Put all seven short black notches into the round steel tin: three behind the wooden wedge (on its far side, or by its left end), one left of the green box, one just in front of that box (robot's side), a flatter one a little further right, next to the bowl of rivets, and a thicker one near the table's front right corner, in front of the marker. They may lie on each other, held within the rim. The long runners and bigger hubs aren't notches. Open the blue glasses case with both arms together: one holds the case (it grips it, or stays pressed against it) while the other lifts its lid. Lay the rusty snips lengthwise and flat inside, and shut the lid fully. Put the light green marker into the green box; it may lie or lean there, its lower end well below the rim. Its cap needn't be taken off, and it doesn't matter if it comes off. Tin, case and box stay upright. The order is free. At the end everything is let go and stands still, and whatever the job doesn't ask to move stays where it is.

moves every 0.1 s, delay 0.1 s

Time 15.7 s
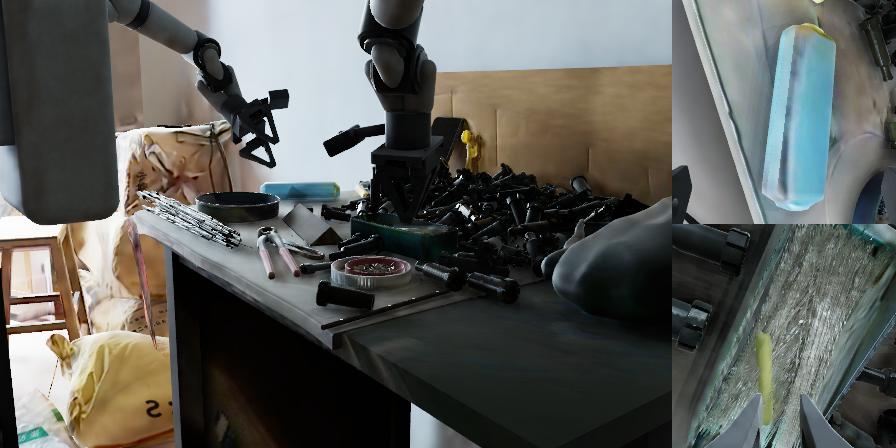C512 R523540459504598517541483590017e512448373 L470531573564567463515441421089e400452526

R482474500497506509500
R479475500498507510500
R478475499498507510500
R480476499497506510500
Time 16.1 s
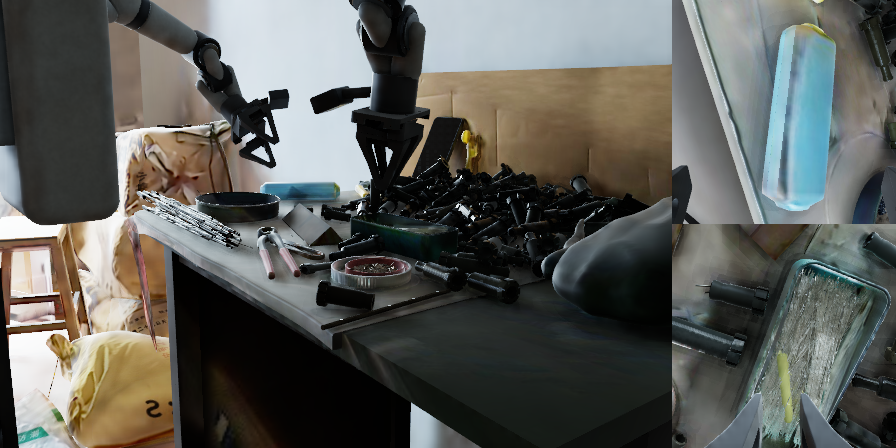C512 R515530460492599515550491586017e512444371 L470531573564567463515441421089e400452526

R479476499497506510500
R489485499498504506500
R497495498
R501500497
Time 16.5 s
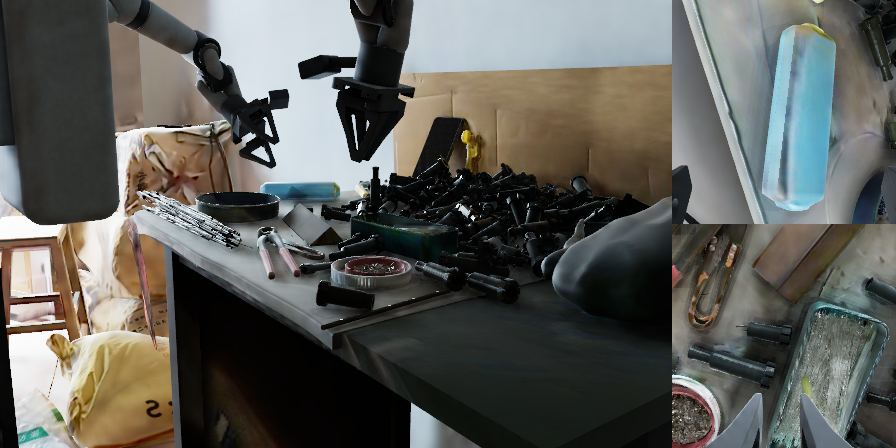C512 R508522461482597514555498583017e512441371 L470531573564567463515441421089e400452526

R501500497
R501500497
R501501497
R501500498
R501500498
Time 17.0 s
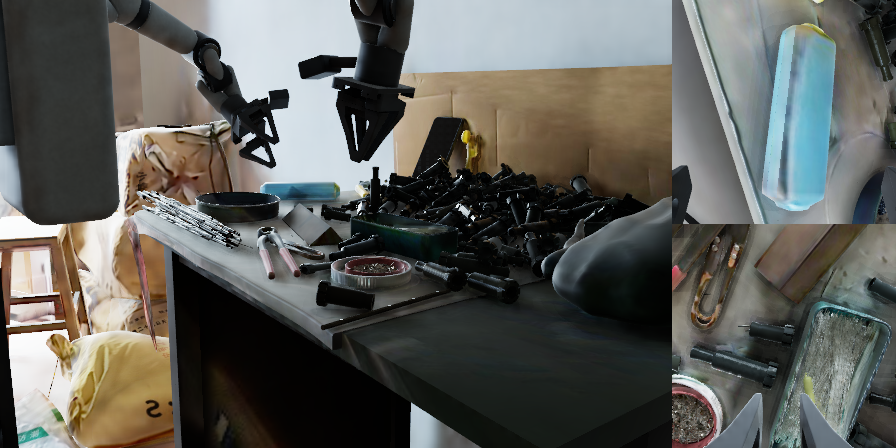C512 R508522461482597513556499583017e512441371 L470531573564567463515441421089e400452526

hold
hold
hold
hold
R499503490500498499518
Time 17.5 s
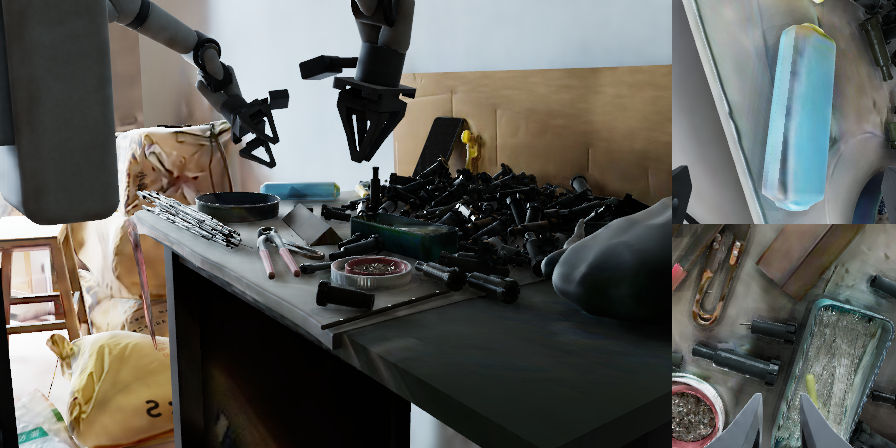C512 R508522460482597513556500583017e511441370 L470531573564567463515441421089e400452526

R498506479499495497518
R496509469499494497510
R497509470500493497500
R499509468499493496500
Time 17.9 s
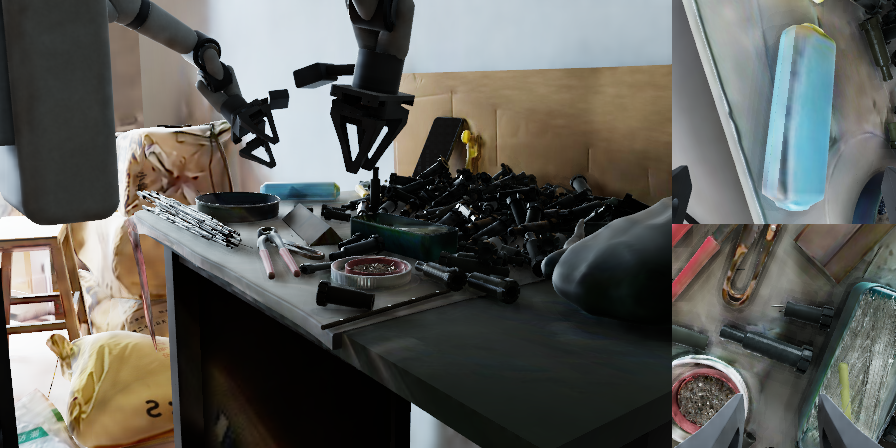C512 R508525451483598509551501586034e509437365 L470531573564567463515441421089e400452526

R497509468499493496500
R496508469500493496500
R498508468500493496500e486481487
R497509468500493496500e486481488
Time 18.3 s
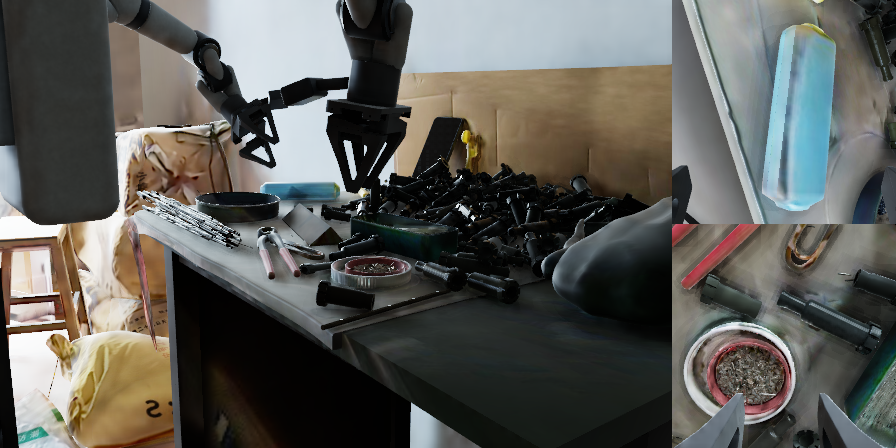C512 R506529437487599506543500590034e504432358 L470531573564567463515441421089e400452526

R501507470500493495500
R502507469499494495500
R498509467499494497500
R497509468500493497500
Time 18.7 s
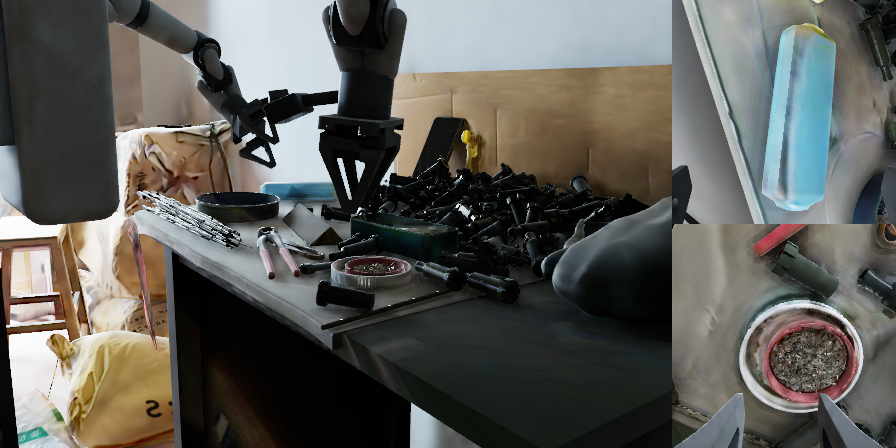C512 R505533424492600503534499594034e498426353 L470531573564567463515441421089e400452526

R497509468499493496500
R498510467499493496500
R498509471500494497500
R498506480500496498500
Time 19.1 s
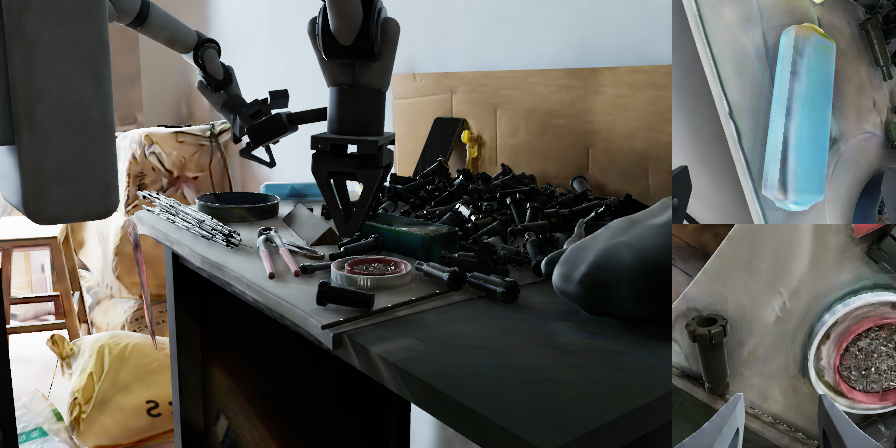C512 R505537410498600501523499597034e492422348 L470531573564567463515441421089e400452526

R497505485500497499500
R496507487500496499500
R497508485499496499500
R497506489500497499500
